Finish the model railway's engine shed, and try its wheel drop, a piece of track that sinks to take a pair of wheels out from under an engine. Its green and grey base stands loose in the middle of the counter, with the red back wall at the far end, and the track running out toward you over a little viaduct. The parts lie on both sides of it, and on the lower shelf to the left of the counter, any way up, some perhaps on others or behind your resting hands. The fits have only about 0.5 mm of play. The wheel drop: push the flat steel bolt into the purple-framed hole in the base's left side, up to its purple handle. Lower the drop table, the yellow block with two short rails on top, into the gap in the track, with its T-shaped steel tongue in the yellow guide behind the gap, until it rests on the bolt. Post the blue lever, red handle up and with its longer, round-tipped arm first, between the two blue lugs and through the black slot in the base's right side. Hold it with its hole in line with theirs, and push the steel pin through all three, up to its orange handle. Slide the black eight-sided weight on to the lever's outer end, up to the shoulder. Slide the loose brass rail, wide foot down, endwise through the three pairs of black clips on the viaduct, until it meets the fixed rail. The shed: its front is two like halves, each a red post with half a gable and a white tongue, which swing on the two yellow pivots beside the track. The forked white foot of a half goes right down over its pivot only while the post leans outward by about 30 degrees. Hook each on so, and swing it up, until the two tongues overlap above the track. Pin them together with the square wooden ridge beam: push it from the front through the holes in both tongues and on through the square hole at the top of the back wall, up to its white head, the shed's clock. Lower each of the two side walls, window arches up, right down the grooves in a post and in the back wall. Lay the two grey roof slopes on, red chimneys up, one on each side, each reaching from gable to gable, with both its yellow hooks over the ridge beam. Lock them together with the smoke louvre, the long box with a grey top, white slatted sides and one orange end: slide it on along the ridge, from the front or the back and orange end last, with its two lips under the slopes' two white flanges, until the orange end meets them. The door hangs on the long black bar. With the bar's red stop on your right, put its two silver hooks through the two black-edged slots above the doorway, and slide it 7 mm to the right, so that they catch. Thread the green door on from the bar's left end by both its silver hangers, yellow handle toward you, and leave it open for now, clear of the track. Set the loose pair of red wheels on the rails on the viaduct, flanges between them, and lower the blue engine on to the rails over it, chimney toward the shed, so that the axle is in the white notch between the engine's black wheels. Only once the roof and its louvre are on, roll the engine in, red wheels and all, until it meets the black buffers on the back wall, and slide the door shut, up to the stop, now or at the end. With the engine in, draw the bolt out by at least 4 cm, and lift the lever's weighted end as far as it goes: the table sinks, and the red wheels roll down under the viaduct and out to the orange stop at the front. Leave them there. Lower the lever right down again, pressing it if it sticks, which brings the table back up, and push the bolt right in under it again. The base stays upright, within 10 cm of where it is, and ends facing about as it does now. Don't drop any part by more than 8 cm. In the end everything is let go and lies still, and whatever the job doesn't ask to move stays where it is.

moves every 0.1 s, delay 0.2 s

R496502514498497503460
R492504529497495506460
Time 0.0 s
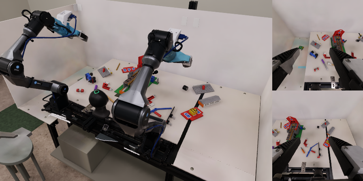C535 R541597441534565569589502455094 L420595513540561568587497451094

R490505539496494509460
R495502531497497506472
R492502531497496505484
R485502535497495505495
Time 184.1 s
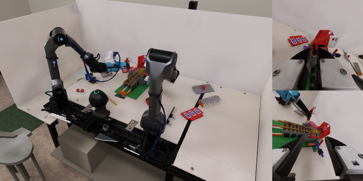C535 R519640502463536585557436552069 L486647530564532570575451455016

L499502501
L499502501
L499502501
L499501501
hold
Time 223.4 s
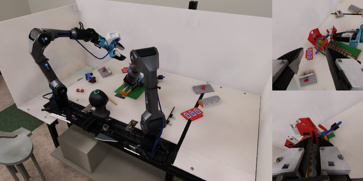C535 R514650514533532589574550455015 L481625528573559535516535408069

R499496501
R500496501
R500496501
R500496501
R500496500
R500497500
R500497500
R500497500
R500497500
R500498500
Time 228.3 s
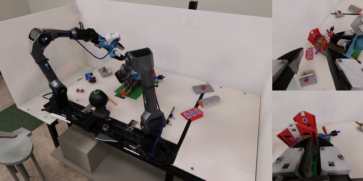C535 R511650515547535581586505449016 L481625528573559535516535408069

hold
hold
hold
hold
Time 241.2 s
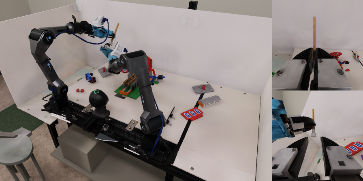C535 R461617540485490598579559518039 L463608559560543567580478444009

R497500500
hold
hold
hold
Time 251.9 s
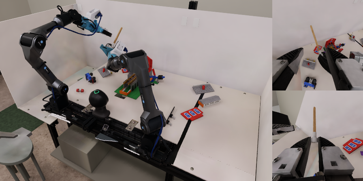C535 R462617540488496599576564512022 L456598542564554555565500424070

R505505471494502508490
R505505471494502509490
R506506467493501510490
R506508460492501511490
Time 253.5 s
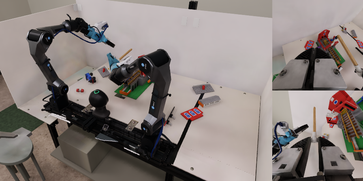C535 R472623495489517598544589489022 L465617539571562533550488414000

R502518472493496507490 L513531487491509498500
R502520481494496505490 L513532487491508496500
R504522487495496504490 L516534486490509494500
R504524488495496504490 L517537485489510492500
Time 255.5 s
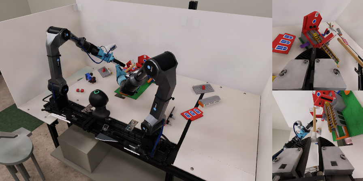C535 R477637484480526594533593481022 L481648532586550502526458413000

L502503497
L502503497
L502503497
L501502497
L500502498
L499502498
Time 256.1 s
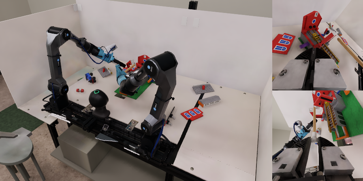C535 R478637484480526594533593481022 L482648531587550501526458413000

hold
hold
hold
hold
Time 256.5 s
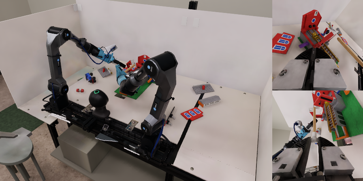C535 R478638484480526594533592481022 L482649531586550501526457413000

L503499498
L507497496499500499500
L508498495
L507498496
L506499497
L505500497
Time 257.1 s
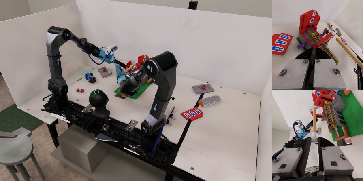C535 R477638484480527594533592481022 L483649529587550500525457413000

L505500497
L505500497
L505499497
L505499497
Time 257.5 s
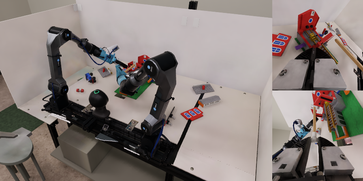C535 R477638484480527594533592481022 L485649528587550500525457413000

L504499498
L502499499
hold
hold
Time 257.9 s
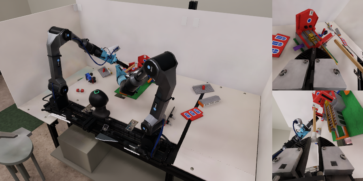C535 R477638484480527594533592481022 L487649528587550500525457413000

hold
L491496502
L481493504
L477487498505504501540
L477480490511509502540
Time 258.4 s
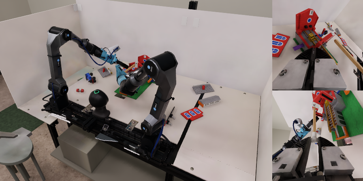C535 R477638484480527594533592481022 L487649528587550500525456414000

L484478482516514503540
L490480477518516503540
L492484477519517503526
L493485478519517503511
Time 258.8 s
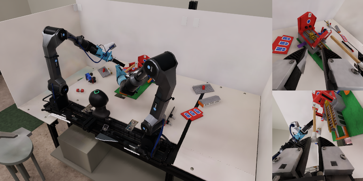C535 R477638484480527594533592481022 L480645527586552500522464409043

L492486478519517504500
L491487479519517504500
L490487480520516505500
L490487481520516504500
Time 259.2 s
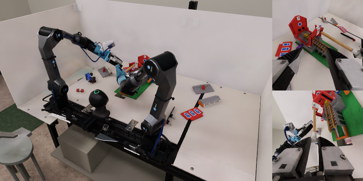C535 R477638484480527594533592481022 L477640521583556496505486401068

L493490487514512503500
L493491489513511503500
L493491490512510503500
L493490490513510502500
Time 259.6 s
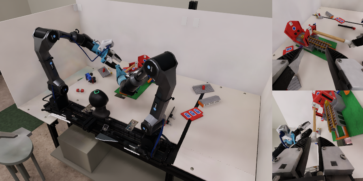C535 R477638484480527594533592481022 L474637516579561495491504401068

L495490492510508501500
L495491494509507501500
L494492493509507502500
L493491493510508502500
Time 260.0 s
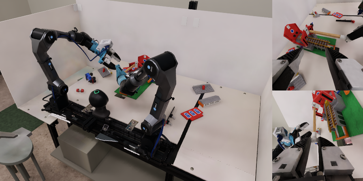C535 R477638484480527594533592481022 L472636514577563495482514403068

L493491493511508502500
L495492495508506501500
L498493497505504501500
L499495497503503500500
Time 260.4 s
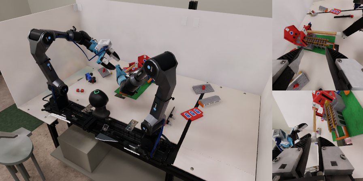C535 R477638484480527594533592481022 L471635512576565496476522406068

L499494498502502500500
L499494498
L500494498
L500495499
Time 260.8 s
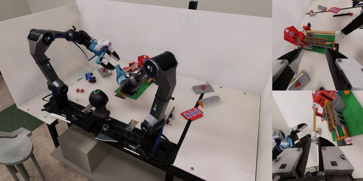C535 R477638484480527594533592481022 L470635511575566496474524407068

L500497500
hold
hold
hold
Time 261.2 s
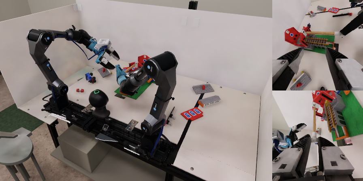C535 R477638484480527594533592481022 L470633511575566496472525407068

R502500502501499499490
R504500504
R505500505
R504500504
R502501502
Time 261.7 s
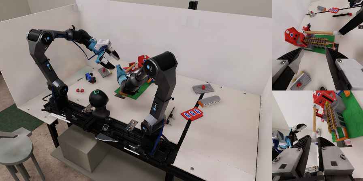C535 R479638485480526594535592482022 L470633511575566496473525407068

hold
hold
hold
hold
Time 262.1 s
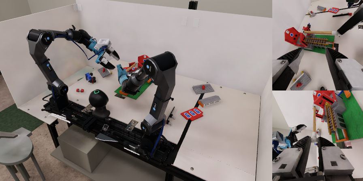C535 R479638486479526594535592483022 L470633511575566496473525407068

R501499502
R502499503
R503499504
R502498505
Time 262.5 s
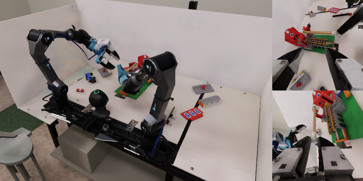C535 R480638486479526594535592482022 L470633511575566496473525407069

R501497505
R501497505
R500496506
R500496506
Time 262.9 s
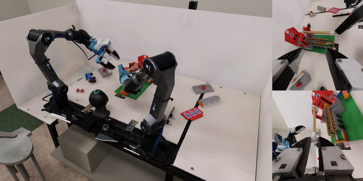C535 R481638487480527594535592481022 L470633511575566496473525407069

R499496505
R499496503
R499497502
R499497502
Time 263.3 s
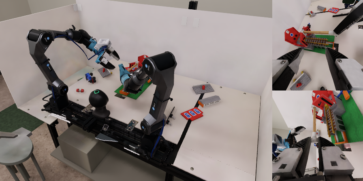C535 R482638488480527594535592482022 L470633511575566496473525407069

R499496502
R499497502
R499498501
R500498501
